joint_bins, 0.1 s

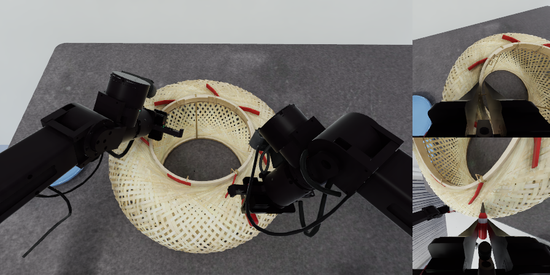R joints 38 78 75 -73 -22 33, 167 -85 197, -7 43 -90, 12 -89 -44, 17. L joints -30 87 72 -31 -6 -6, 379 101 188, 64 -26 -72, -37 -93 1, 10. Camera 0 0 700, 54 -1 -84, -1 -100 1

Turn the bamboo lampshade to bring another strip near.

128 128 128 128 128 129 0 128 128 128 128 128 128 0
